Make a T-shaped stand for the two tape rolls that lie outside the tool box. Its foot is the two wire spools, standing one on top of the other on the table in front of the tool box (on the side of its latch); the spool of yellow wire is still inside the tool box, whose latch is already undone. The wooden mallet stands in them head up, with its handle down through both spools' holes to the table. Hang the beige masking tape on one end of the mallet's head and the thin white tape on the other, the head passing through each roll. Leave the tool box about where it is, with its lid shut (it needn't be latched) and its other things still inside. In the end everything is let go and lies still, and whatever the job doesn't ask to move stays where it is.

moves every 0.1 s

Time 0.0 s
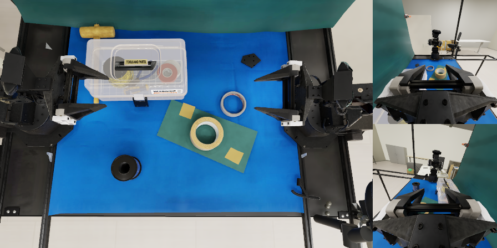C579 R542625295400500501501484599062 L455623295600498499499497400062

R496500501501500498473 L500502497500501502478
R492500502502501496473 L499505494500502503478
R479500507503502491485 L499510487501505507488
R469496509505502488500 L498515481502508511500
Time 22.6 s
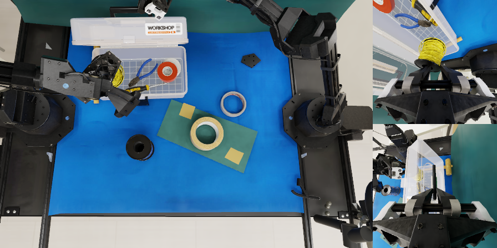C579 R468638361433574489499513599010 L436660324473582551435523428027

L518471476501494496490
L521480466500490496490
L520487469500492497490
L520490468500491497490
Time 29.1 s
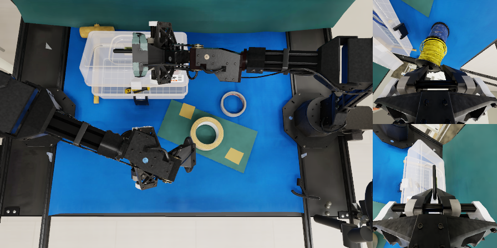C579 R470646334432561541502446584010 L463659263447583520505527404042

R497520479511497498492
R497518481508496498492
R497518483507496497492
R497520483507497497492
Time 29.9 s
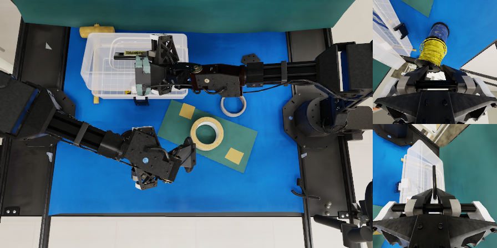C579 R470647329431552550504434575010 L463659263447583520505527404042

R497527485505497496492
R497526485504497495492
R498525486503497495492
R498524487503497495492
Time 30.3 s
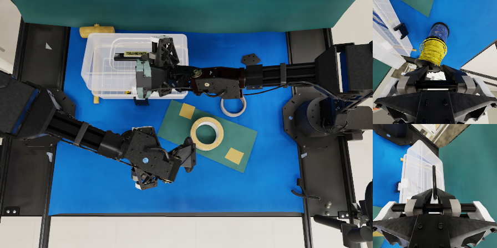C579 R470648329430550551504432573010 L463659263447583520505527404042

R497524486502497495492
R497524487502497495525
R498524487502498494525
R498520488501498496519
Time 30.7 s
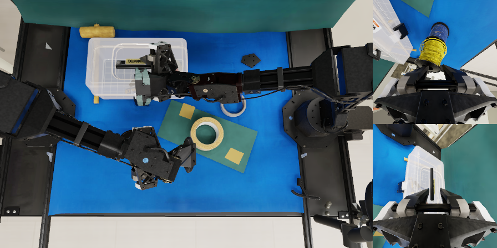C579 R469651325430551550500431572033 L463659263447583520505527404042

R500514498500500497500
R502509506
R502506507
R502503506
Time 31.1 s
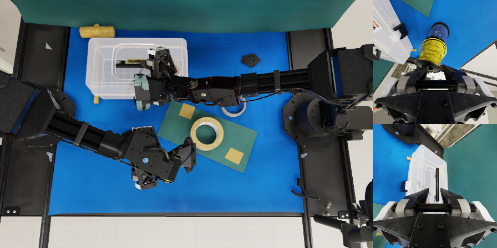C579 R469653324431552549499431572034 L463659263447583520505527404042

R502502506
R501501503
hold
hold
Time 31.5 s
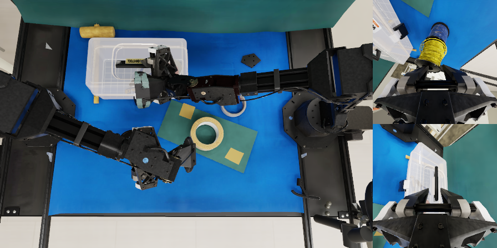C579 R469654325431553550499431572034 L463659263447583520505527404042

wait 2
R502495496
R504493492
R510483485
R514473478499500501500
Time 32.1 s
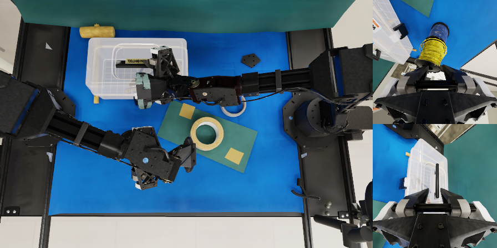C579 R471655325433554551499431572034 L463659263447583520505527404042

R522470477496503502500 L501497499
R528474482493506503500 L502494498
R536483490490509502500 L503487497
R540488495488512502500 L504482496
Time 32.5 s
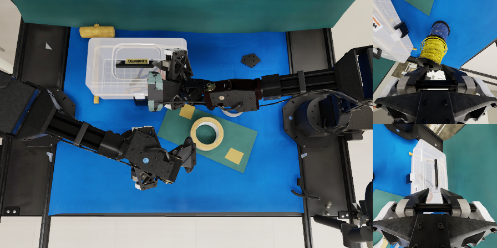C579 R482648320437558551505437578034 L463657263446582521505527404042

R533490496489510502500 L504483495
R534494495489510502500 L503479495
R537498495488511502500 L503474494500500498500
R534498495489510502500 L502475494
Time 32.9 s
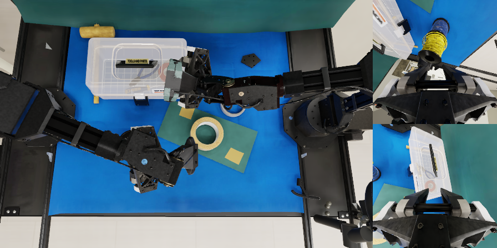C579 R495648320444565551517448584034 L464650262447582521505527404042

R534501495489510502500 L500476498499499495500
R537505495489510501500 L498475502498498492500
R535506496490510501500 L498474504498497490500
R535509497489510501500 L494473512498495488508
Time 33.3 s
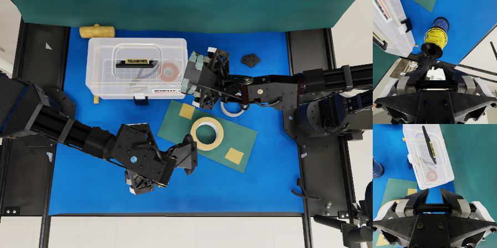C579 R507650319450571549528460587034 L463643262452586519508525404043

R536512498489511501500 L491475519498493486508
R535513498489511501500 L491477523498492486505
R535516500489511500500 L490479528499491486500
R536519501489511500500 L489483530499490486500
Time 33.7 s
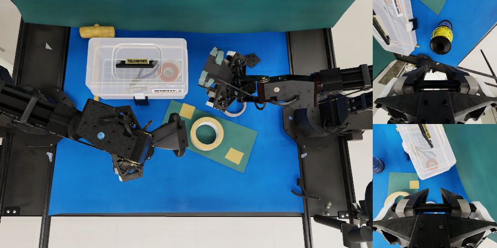C579 R520655318455578545539472588034 L459636269464592513519521404049

R536520500489511500500 L488484532499489486500
R535522499489511500500 L488487533499489487500
R534524499489511500500 L489490533500489488500
R534526500490510500500 L489491533500488489500
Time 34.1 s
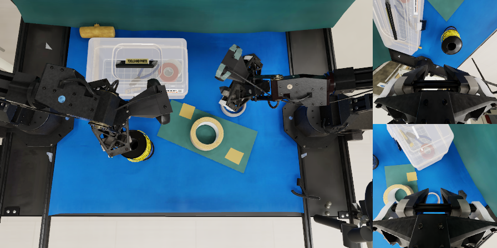C579 R532663318461583540551483585034 L455632280477597509533516407049

R523519500493507500500 L493494523500491492500
R523520500493507500500 L493496523500491493500
R526524499492508500500 L491498526501490492500
R531529500490510500500 L490498531501488491500
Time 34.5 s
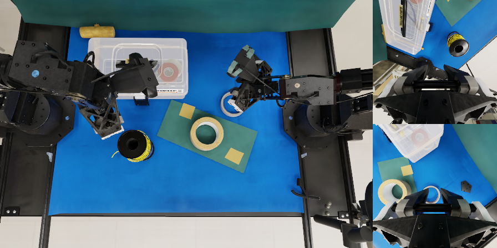C579 R541670318464586535559492581034 L451630288486599507544512411049

R522522500493507500500 L493499524501490493500
R521522500494507499500 L492500527501488493500
R522525499493507499500 L490501532501486491500
R520523499493506499500 L491500531501487492500
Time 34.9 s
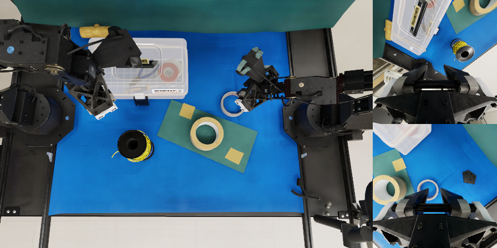C579 R549678318467589531565498576034 L447630297495600506557508418049

R514520500495504499500 L490502533502486492500
R509519499497503500500 L489505536502484492500
R506517499 L491504531502486494500
R504514499 L491505533502485494500
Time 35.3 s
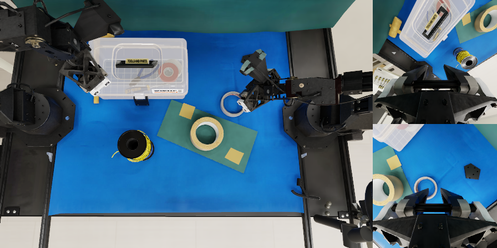C579 R552682318466590529568502573034 L443630308503600507570503429049

R503511500 L489507535502483494500
R503509500 L491507532501485495500
R502508500 L490508533501484496500
R502506500 L490510535501484496500
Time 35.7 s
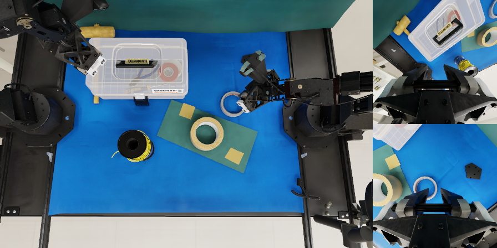C579 R552684318466590529568502573034 L439632319507599509582499443049

R502505500 L491509532502485496500
R503505500 L490512533501485497500
R503506500 L489513535501484497500
R502504500 L489513534501485498500
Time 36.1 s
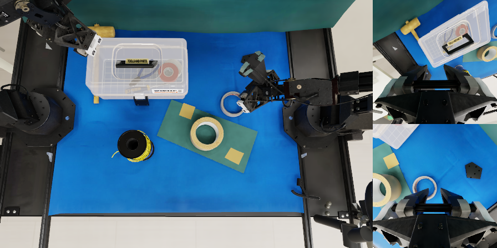C579 R552684318467590529568501573034 L435635328510599512590496457049

R501502500 L488515535500485499500
L488517536500485499500
L487520539500484500500
L492515526499490500500
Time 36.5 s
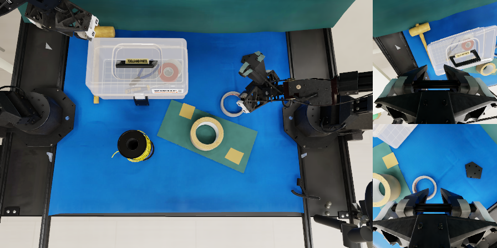C579 R552685318468590528568501573034 L430640341509598515597495476049

L492517525498491501500
L490521529498490501500
L487525535498488501500
L490519527499491501500
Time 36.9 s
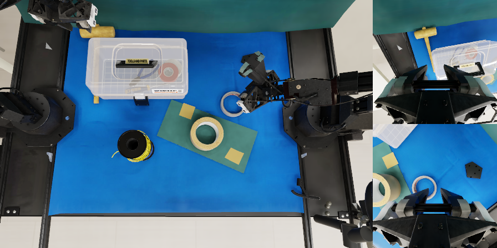C579 R552685318468590529568501573034 L427645349507599514599495487049

L491521525498492502500
L490527526497492502500
L487531530496491503500
L490523523497494502500
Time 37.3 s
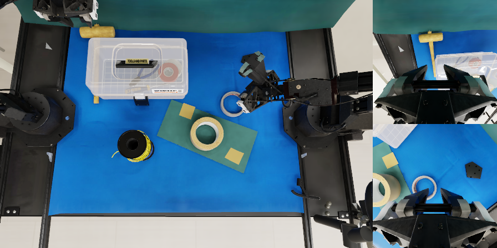C579 R552685318468590529568501573034 L423654358503599511600497498049

L492526520496495502500
L492531520496495503500
L494525516497496502500
L495524511498498501500
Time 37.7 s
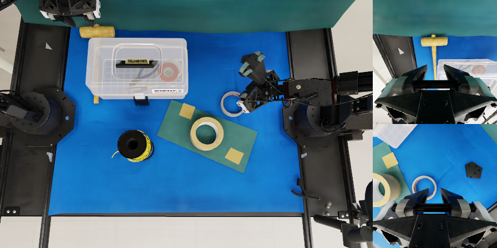C579 R552685318468590529568501573034 L421662363501600508600499503049

L496526508
L497529506
L497529505
L498528504
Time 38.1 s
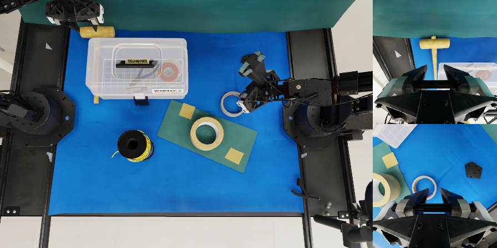C579 R552685318468590529568501573034 L421669365501600507600499503049

L498525504
L498519504
L498516504
L497515503
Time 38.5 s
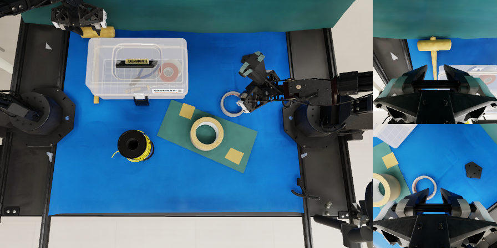C579 R552685318468590529568501573034 L421676365501600507600499503049

L497514503
L497513503
L497512502
L497512502
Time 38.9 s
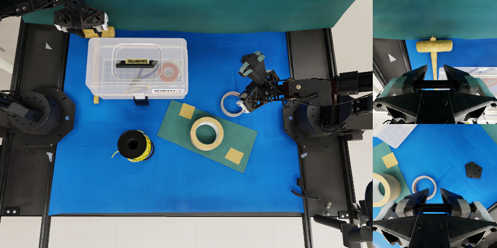C579 R552685318468590529568501573034 L421680366501600507600499502049

L497512502
L497508503
L497505503
L497504502
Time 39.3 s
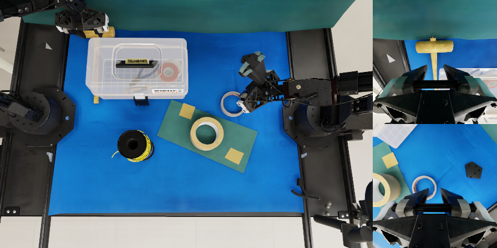C579 R552685318468590529568501573034 L421681366501600507600499503049

L497504502
L497504502
L498503501
L499502500
